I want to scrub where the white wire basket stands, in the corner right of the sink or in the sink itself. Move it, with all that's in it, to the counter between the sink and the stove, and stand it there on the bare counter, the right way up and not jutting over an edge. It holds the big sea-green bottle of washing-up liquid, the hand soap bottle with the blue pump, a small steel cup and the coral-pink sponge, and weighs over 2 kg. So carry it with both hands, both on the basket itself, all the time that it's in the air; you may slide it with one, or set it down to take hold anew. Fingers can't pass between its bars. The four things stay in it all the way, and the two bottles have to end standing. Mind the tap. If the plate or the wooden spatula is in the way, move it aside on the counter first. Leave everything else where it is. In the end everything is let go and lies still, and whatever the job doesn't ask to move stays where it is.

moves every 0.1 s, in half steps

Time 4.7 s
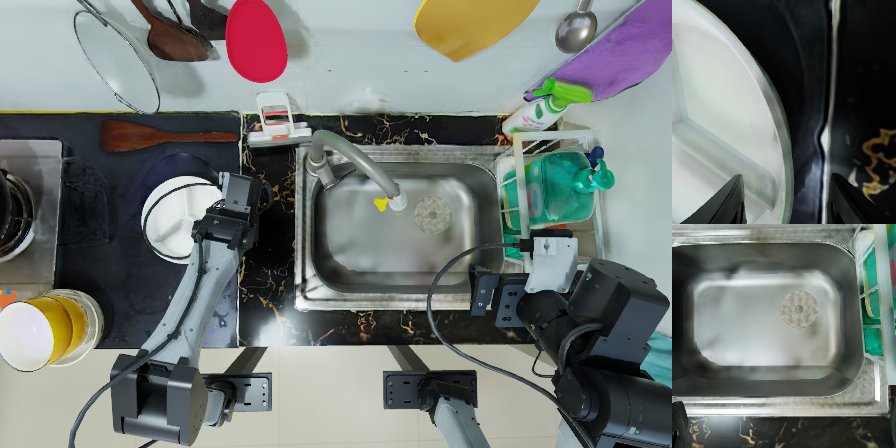C584 R569643249497588547600502502098 L447710272467592520594533502043

L494528502
L496522500
L498518502
L500514500
L502510498
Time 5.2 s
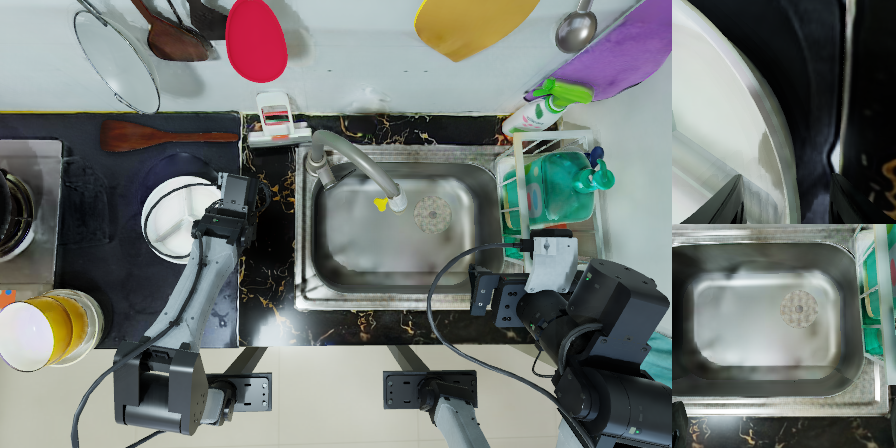C584 R569643249497588547600502502098 L445714273466592519594534502043

L506504500498502496460
L506502502500502496460
L506502502500502496483
L504500502500500498494
L504500502500500498494
L504500502500500498494
L504490502
L504480502
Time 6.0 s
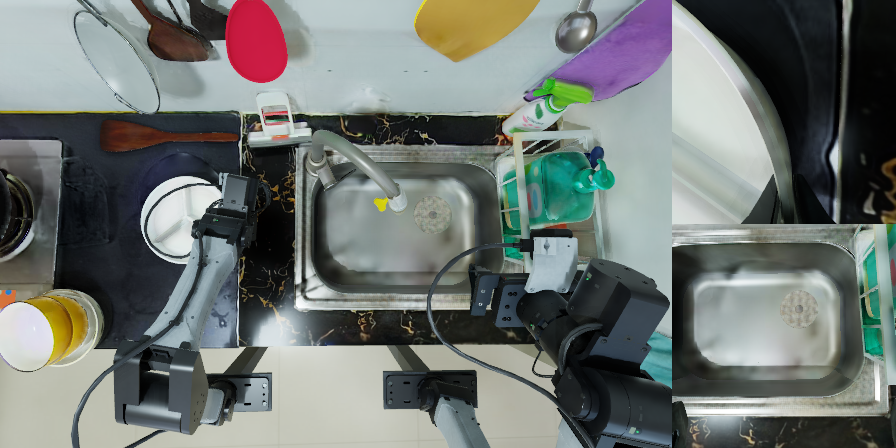C584 R569643249497588547600502502098 L445715272467592519594534500007

L504468502
L504456506
L503458508
L503460514508500499494
L501462516510500499494
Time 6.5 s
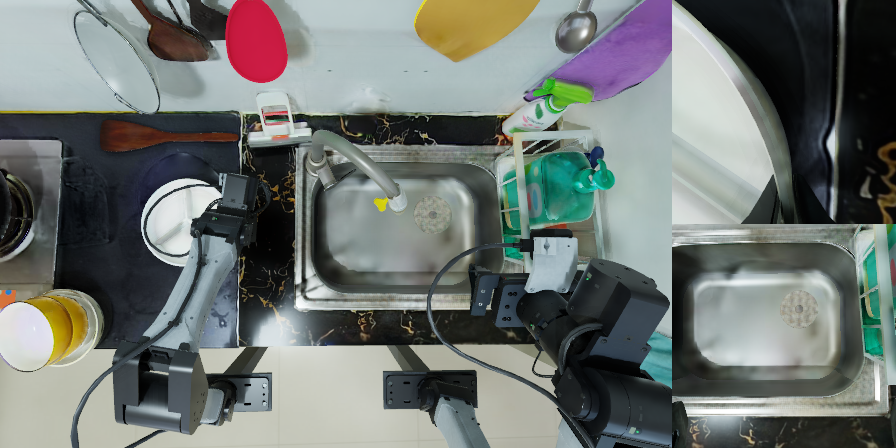C584 R569643249497588547600502502098 L446714271468593516595532499007

L501462516510500499494
L501462516510500499494
L501462516510500499494
L501464516510500501494
L499466516510500501494
L495470514510500503494
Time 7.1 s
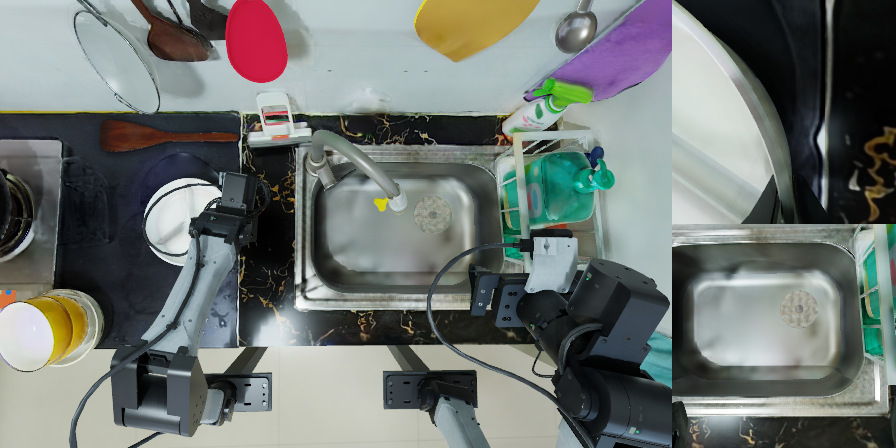C584 R569643249497588547600502502098 L447712271471594516596529499007

L491474513509500507494
L491482509507498508494
L490490505503498508494
L490496503501498508494
L494498502
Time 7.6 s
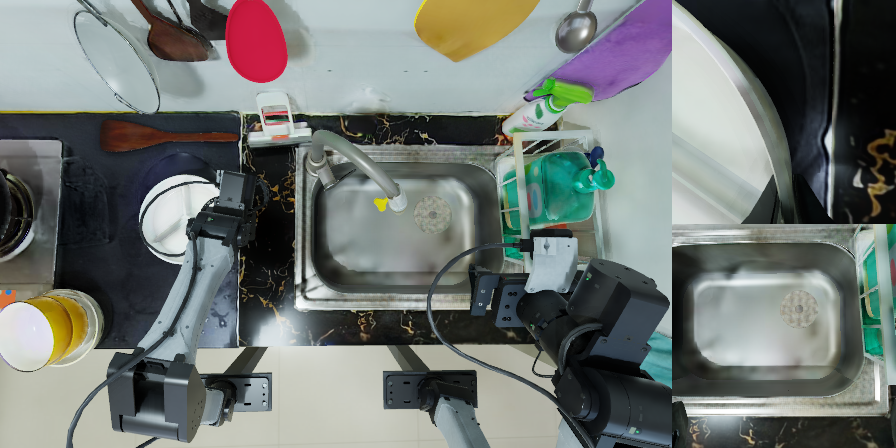C584 R569643249497588547600502502098 L446709272469593519595531500007

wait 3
L500504498
L500504498
L500504498
L502504498
L502504498
L500504498
L500504500
L495504514
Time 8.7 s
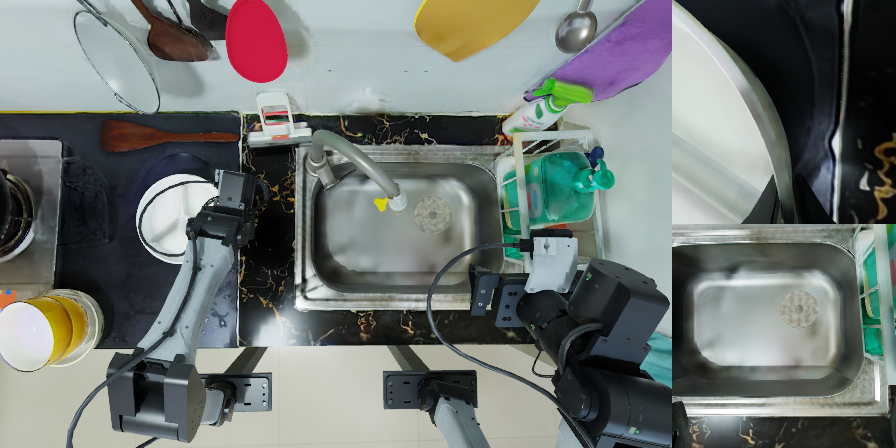C584 R569643249497588547600502502098 L446709273468593519594533501007

L492504529
L489512543
L483524543
L478532533492502501494
L482530527492504501494
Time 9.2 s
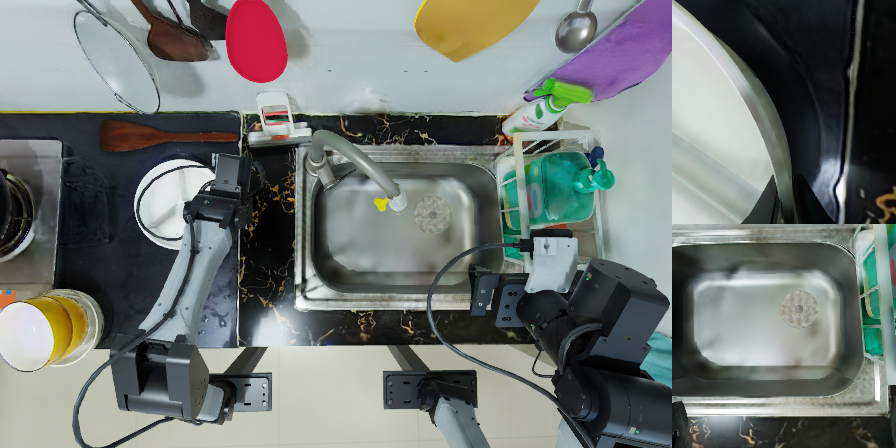C584 R569643249497588547600502502098 L444709281467592521594533503007

L485526523494504498494
L491522515494504498494
L495526508494504498494
L496530504494504498494
L496534502494504498494
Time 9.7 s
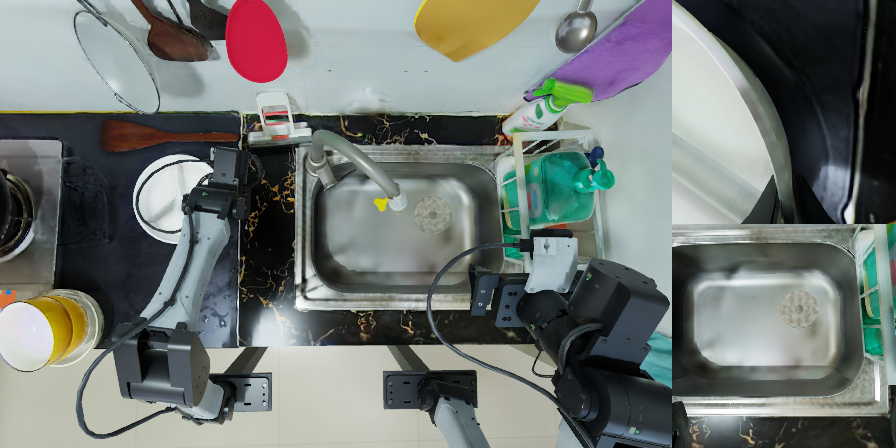C584 R569643249497588547600502502098 L443710284467592520594533502007

L496536504496504498494
L496536506
L496534500496504498494
L496532494492504499494
L495530492492502499536
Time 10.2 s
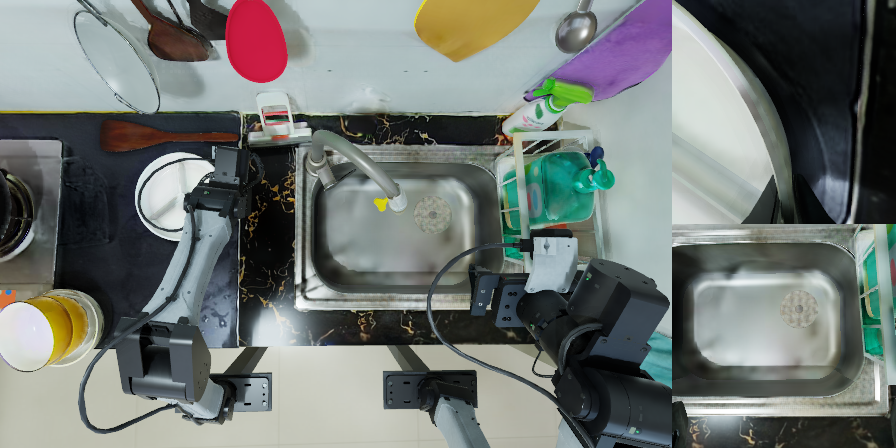C584 R569643249497588547600502502098 L443712285467592522594534502013

L495528492492502499536
L499530492492502495522
L505536490491504491500
L509536489491504491500
L513536487491502491500
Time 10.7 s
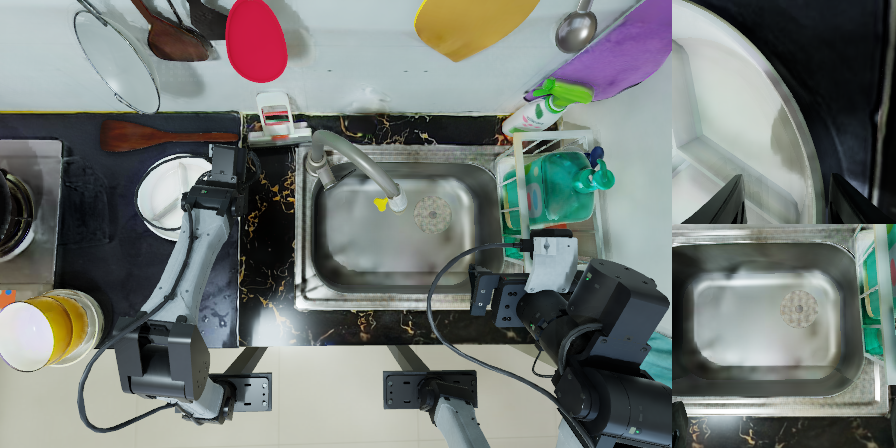C584 R569643249497588547600502502098 L440711287464591523593536503042

L513532485491502491500
L509524487493502492500
L507514489496500496500
L502506494
L500504496
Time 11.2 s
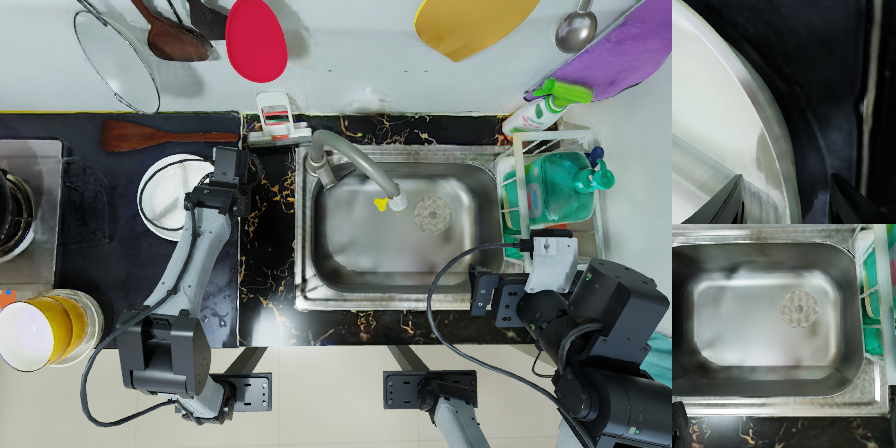C584 R569643249497588547600502502098 L442715285468593519595533500042

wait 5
R504504498498494500500 L504488498
R508510495494488498500 L508478495
R511522489488476497492 L517450489
R517530487484466497492 L527422490504498498500
R511522491488470499500 L526418504510500497500
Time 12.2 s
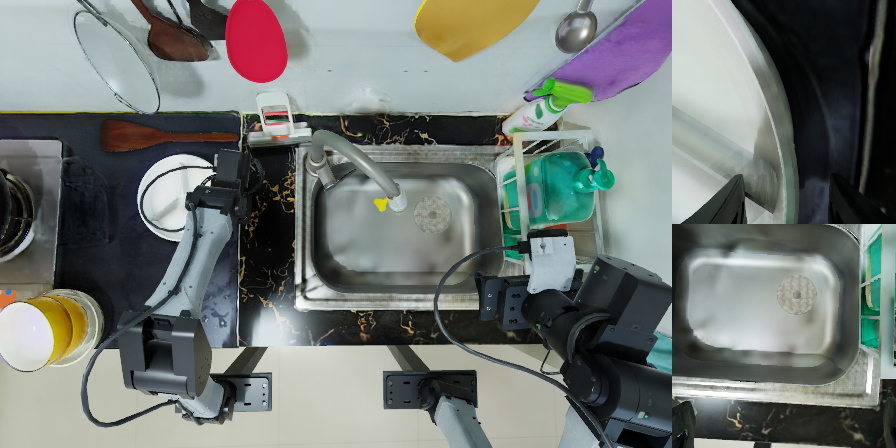C584 R572647247495592539599501511091 L443714279467594511594533498042

R509522491490466497494 L543402507518496493500
R509522489490462497494 L552396499517492489500
R511520487490464497500 L556402494517492487500
R513524489488462495493 L564406492519488481500
R513526489488462495494 L567410482515486477500
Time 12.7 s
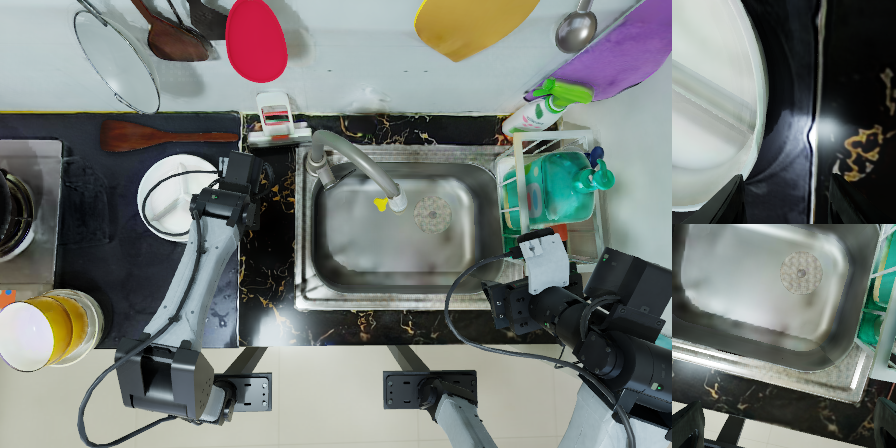C584 R575652245491595529595499531080 L450704274471595509596529502042

R513524489490464495500 L565418482515486477500
R515524489488464493494 L571418481516484475500
R519528487485462491494 L572418473514482473500
R521526489487466491500 L569422475514484475500
R529526488487466489493 L571420475514484473500
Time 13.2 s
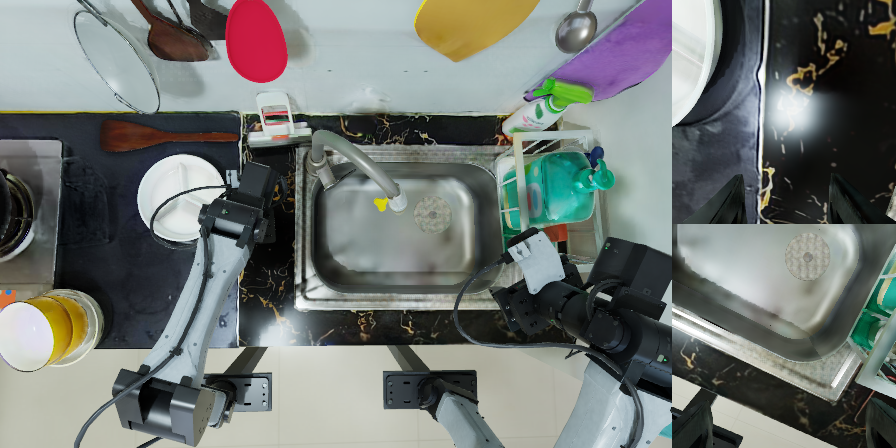C584 R578656243490597521586498551072 L461696266481598506598518510042

R533526488485464487493 L572418471514484473500
R533524488485466487500 L568422473512484475500
R540520491487466487494 L570420471514484473500
R544516495487464485494 L574422465512484471500
R542512497489468487500 L566426466512486473500
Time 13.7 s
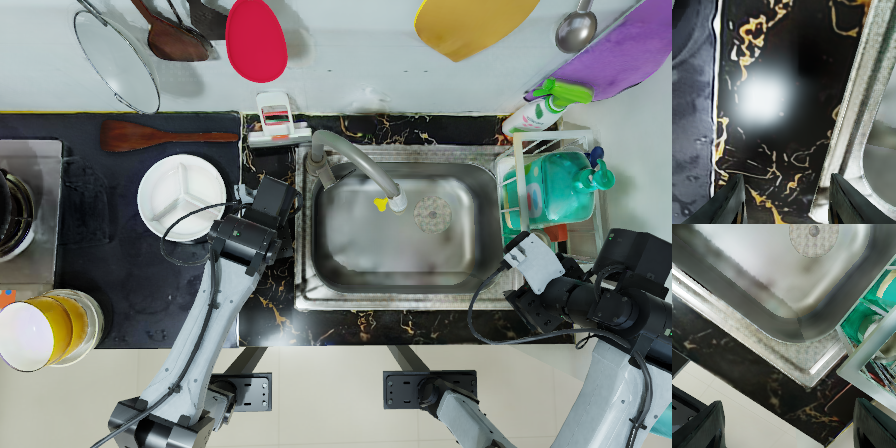C584 R585661242494599510574497568062 L473688258492600505598507519042

R548506503491466485494 L570424463512486473500
R556498504493464482494 L569424459510484471500
R552496505493466482500 L566428462510486473500
R555498506493466482494 L567424460510484471500
R559498508493464480494 L569422455510484471500
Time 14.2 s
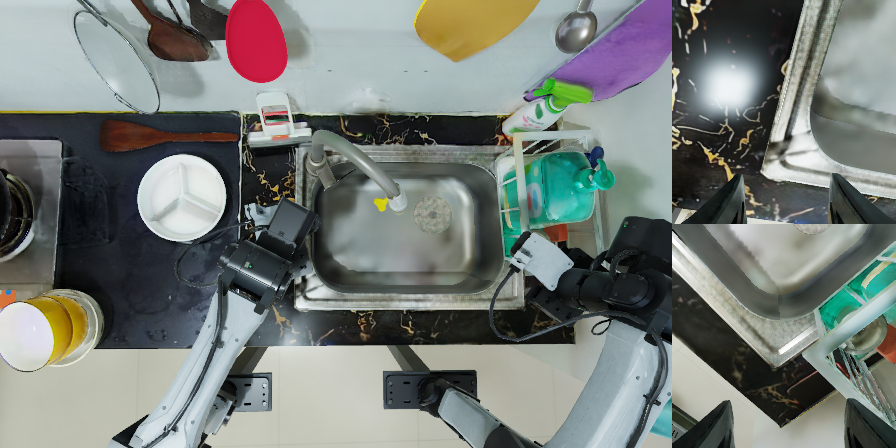C584 R594662244502600505558495581053 L484681250504600506596495527042

R557498506493468482500 L564426460510486473500
R561498508495466480493 L565422458510486471500
R563496510495464480493 L565422454508484471500
R559496512497466480500 L561426456508486471500
R563504514497466480494 L563424454508486471500
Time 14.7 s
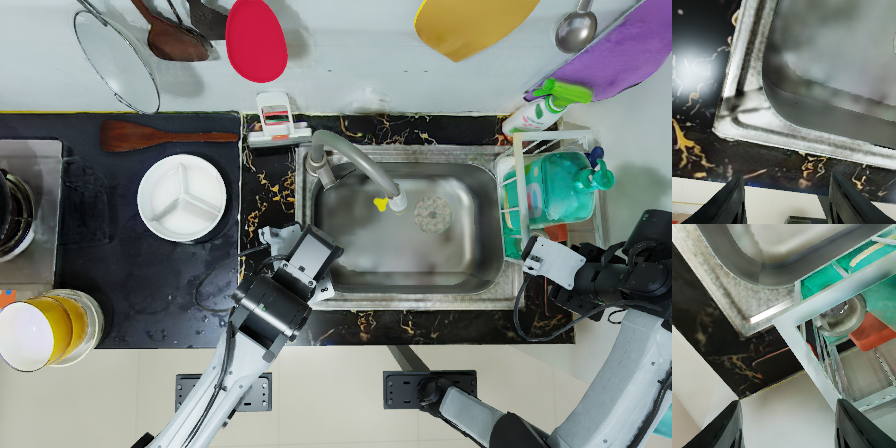C584 R603663245510599502540494592043 L495673242515598508593483533042

R565508514497466480494 L561426454508486471500
R563512512497468480500 L559428454508486473500
R542510505495476486500 L540438469509488477500
R528522498493484492500 L531442478509490479500
R524534496494490496500 L527446482509492481500
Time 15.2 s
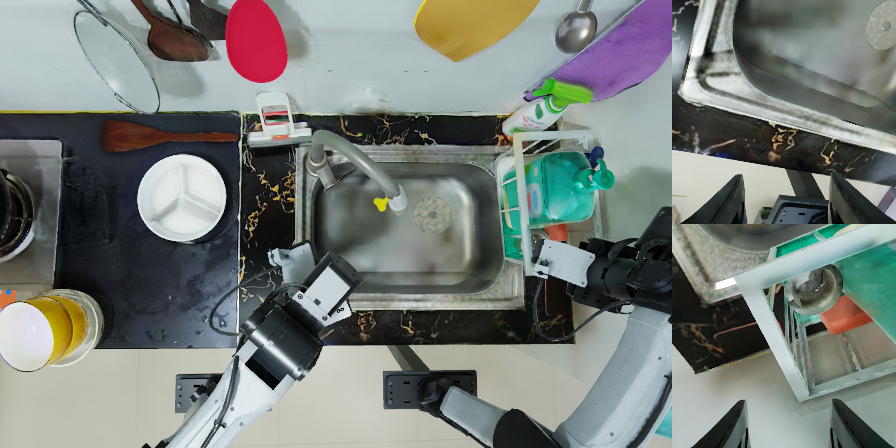C584 R612665248519598506524490597039 L503668235522597509589476540042

R522538497494494496500 L531446482511496481500
R520534495496496496500 L529446484511496481500
R516528495 L523446488511498481500
R514522493 L521448489511498483500
R514518495 L521448489511498483500
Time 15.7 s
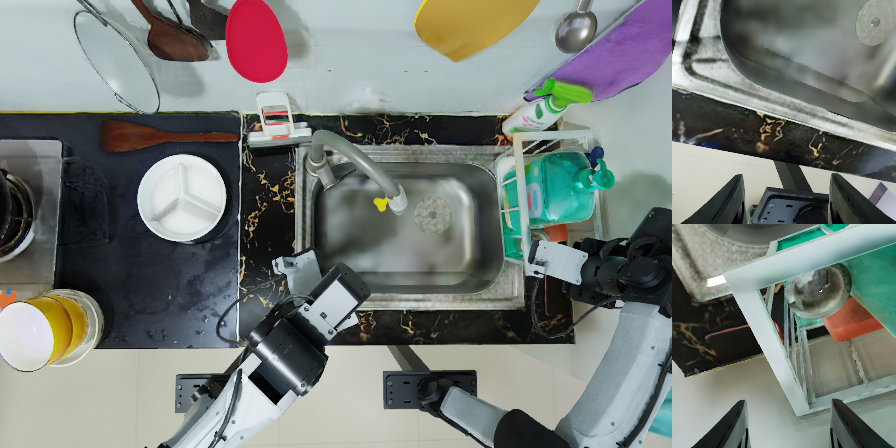C584 R614671248520598505521491597039 L506667233525596510587473542042

R514518495498498498500 L521448489511500483500
R514518495 L519448489511498483500
R512514495 L517450491511500483500
R510508495 L514452493511500485500
R508506495 L512456495509500487500
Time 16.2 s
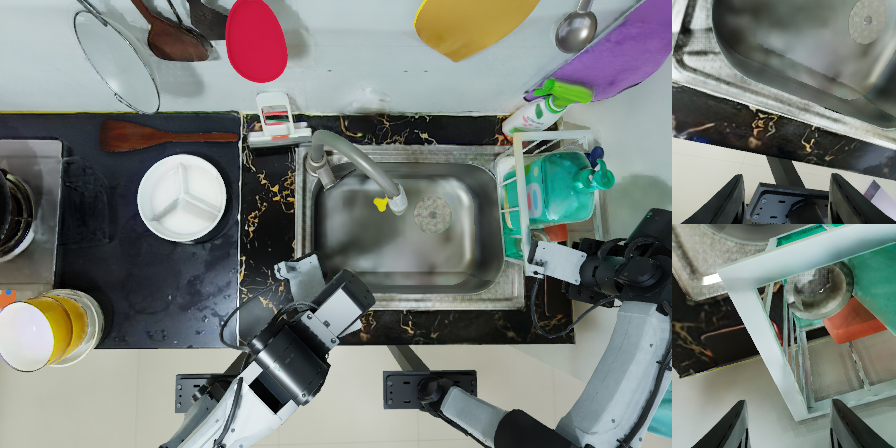C584 R615673248520598505520491597039 L507665232527596511585471543042

R508506495 L512456495509502487500
R508506495 L512458495509502487500
R508506495 L510460495509502487500
R508506495 L508466495507502489500
R504504498 L506476498506502494500
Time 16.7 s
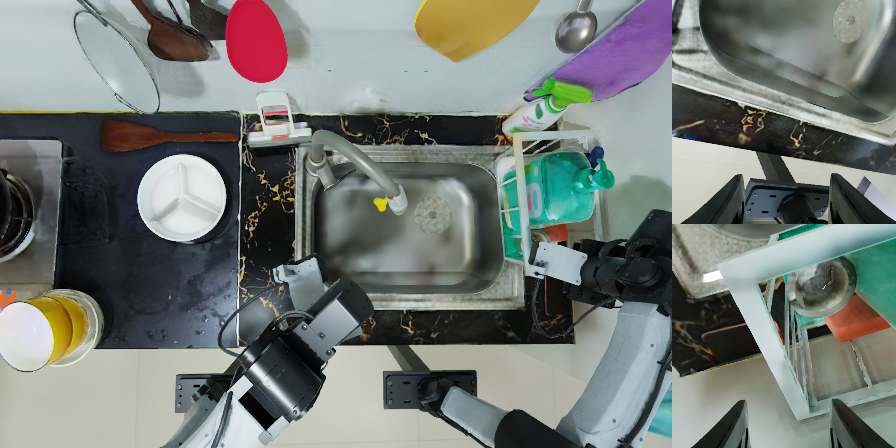C584 R616674248520598505520491597039 L508660231532594515584465541042

R502504498 L504490498
hold
hold
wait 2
R502510500
R506518500502500498500
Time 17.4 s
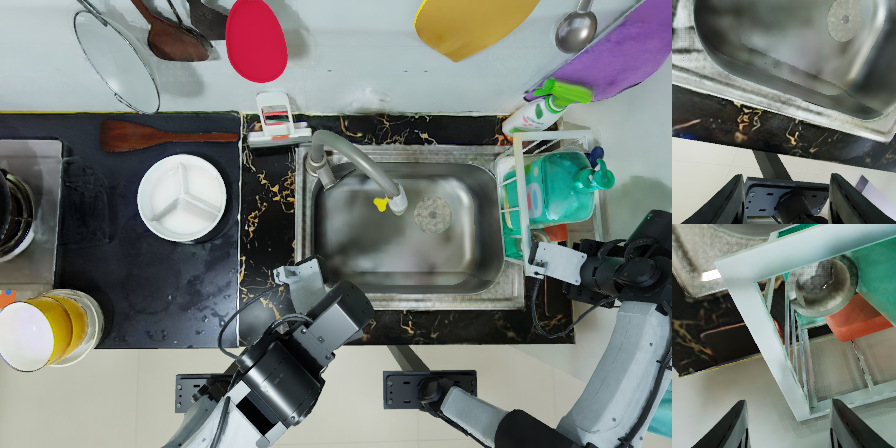C584 R616675248521598505520491597039 L509660231532593515584464541042

R510540497504500498500
R512552495508502499500
R510554493506502500500
R508548495508500499500
R506538502508498499500
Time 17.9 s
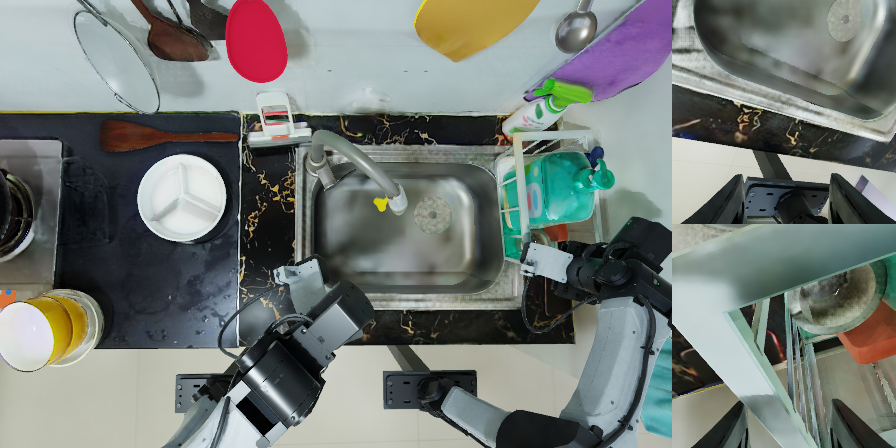C584 R620689248523597507522488597039 L509660231532593515584464541042

R504534502
R502524504
R498522506
R496514504
R492508505
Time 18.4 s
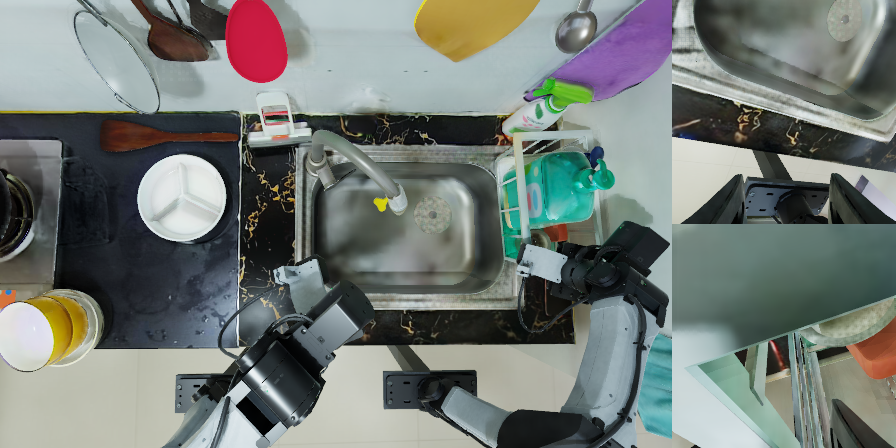C584 R622694248524597508521487597039 L509660231532593515584464541042

R492502505
R494500506
R494500506502500504460
R494500506502500504460
R494500504502500504486
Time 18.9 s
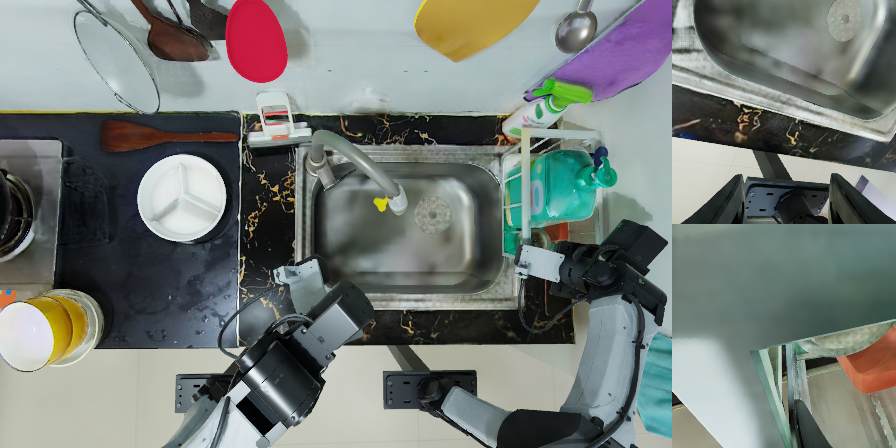C584 R620694250522597510514486598005 L509660231532593515584464541042

R502500496502514502495
R506500494502516502496
R504500494502516502500
R505498492502516502496
R505496488502516500496
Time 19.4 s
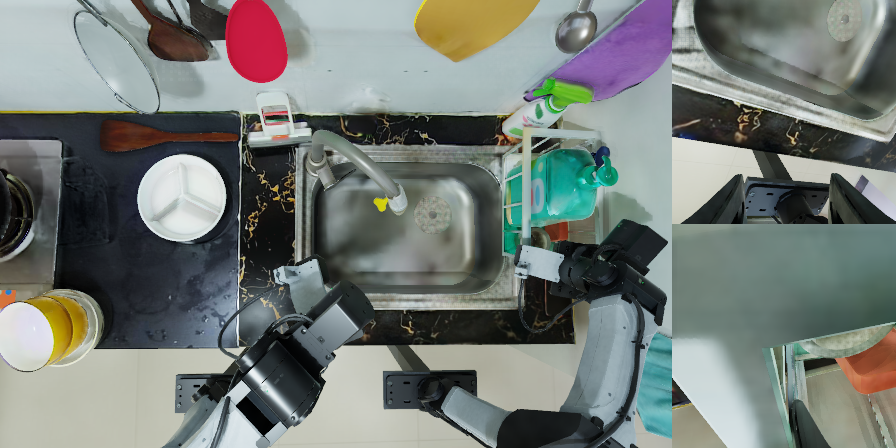C584 R620694250522597510514486598004 L509660231532593515584464541042

R503496486502516500496
R503494482502518502496
R503492478502518502496
R502492474502518500496
R502490470502518500496
R502488464502520500496
R501488458502520500496
R503488452502522500496
R502488446500522500496
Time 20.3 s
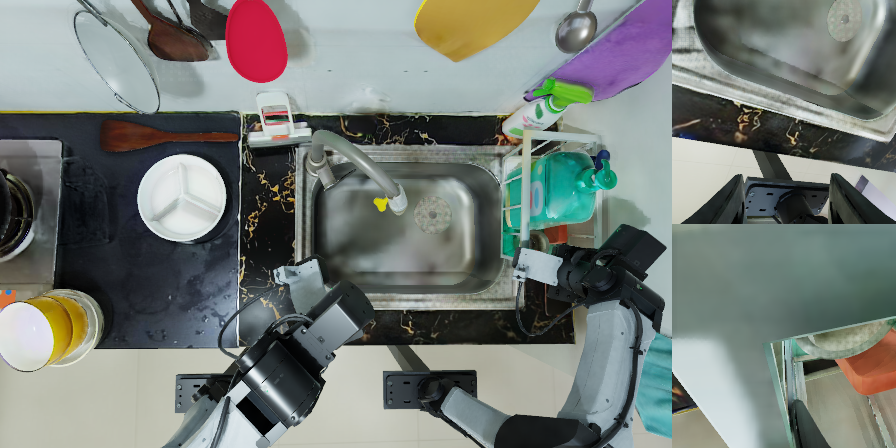C584 R619694248521597511516485598005 L509660231532593515584464541042

R504488444500524498496
R506488443500524498495
R508488441500524496495
R508488441500524496495
R508488441498526496495
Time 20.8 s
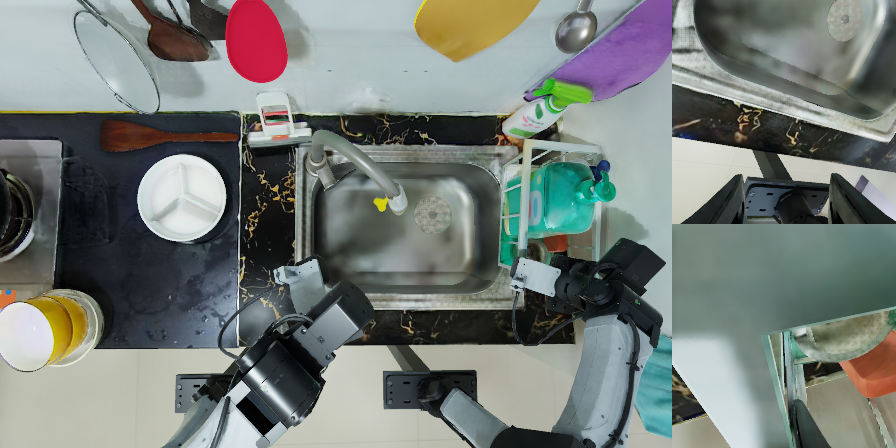C584 R617694242520597511519485597005 L509660231532593515584464541042

R508488441498526494495
R508488441498526494495
R506488437498526494495
R506488437497526492495
R504486440497526492495
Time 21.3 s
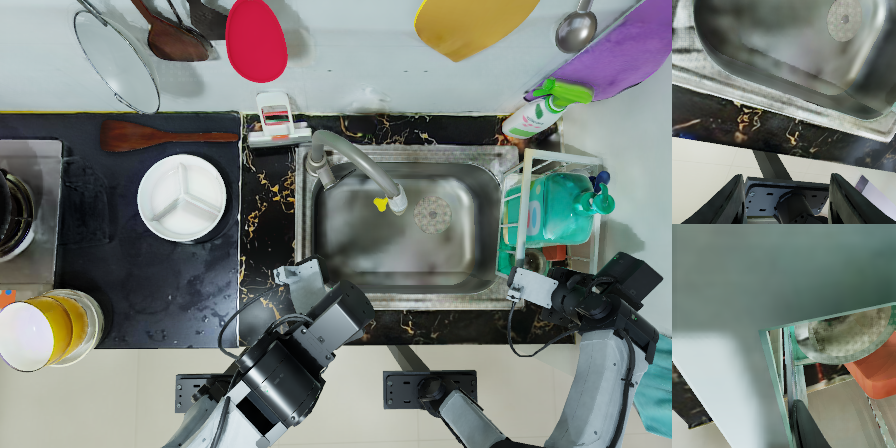C584 R615694237519598511523485596005 L509660231532593515584464541042

R502488440497526492495
R502486442497526492495
R500486442497524492495
R498486442497524490495
R494486442497522490495
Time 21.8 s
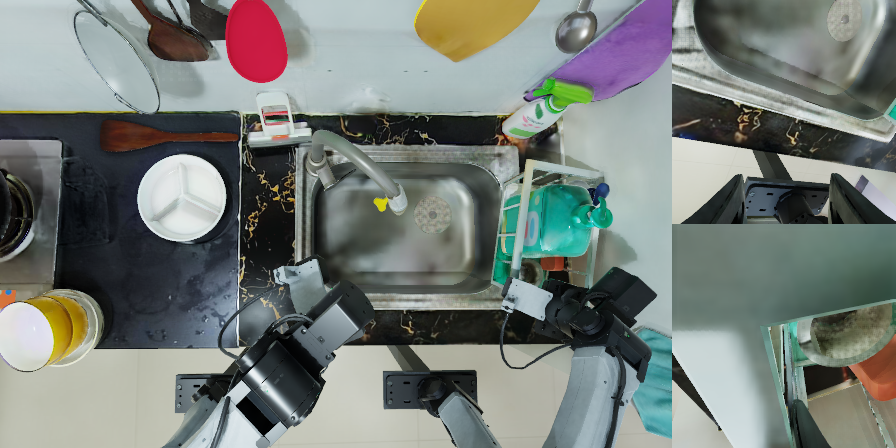C584 R612694231519598510527485595005 L509660231532593515584464541042

R492486444497522490495
R493486448497520490495
R491486450495518490495
R489486451495516490496
R487486453495514490496
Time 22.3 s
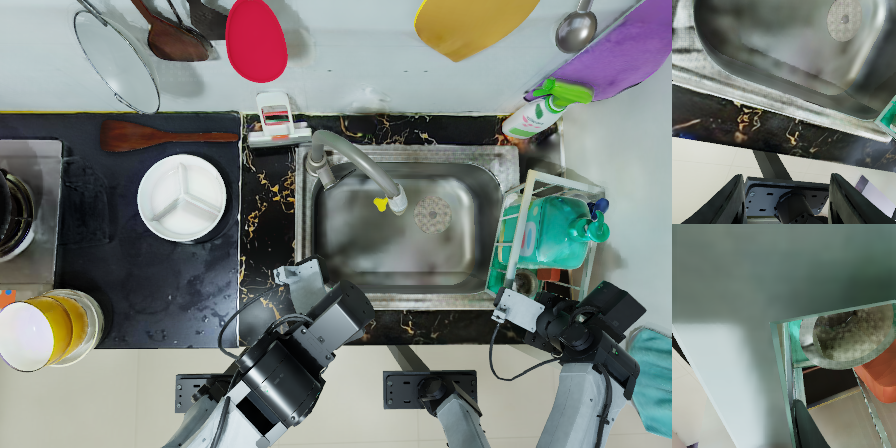C584 R608694225519598509532485593004 L509660231532593515584464541042

R485486453497514488496
R494486462497512488496
R494486464495510488496
R496486468495508488496
R494486468495506488496
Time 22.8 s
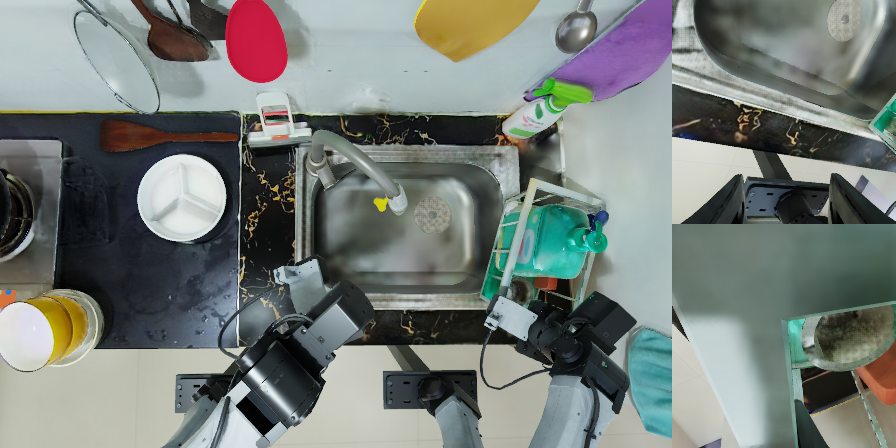C584 R604694221519598509536485592004 L509660231532593515584464541042

R496486470495506488496
R496486472495504488496
R496486472495504488497
R494486470495504488497
R496486474495502488497
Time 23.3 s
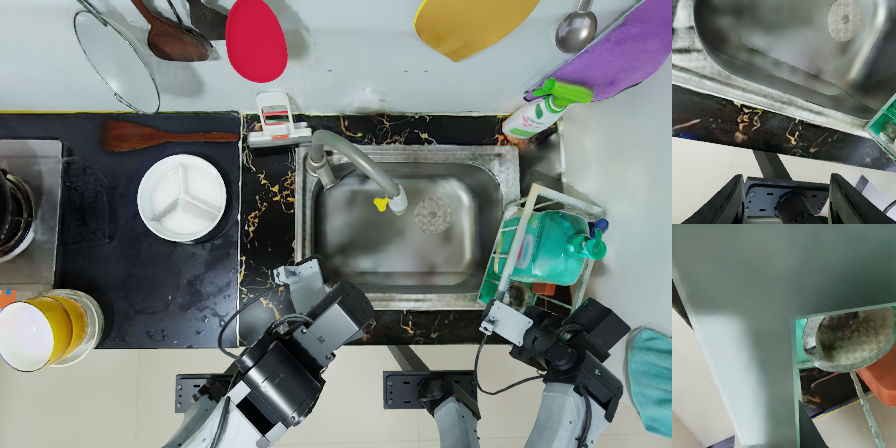C584 R602694218519598508538485591003 L509660231532593515584464541042

R501486480495502488497
R503486484495500488497
R505486486495500488497
R505486486495500488497
R505486486495500488497
R507486488495500488497
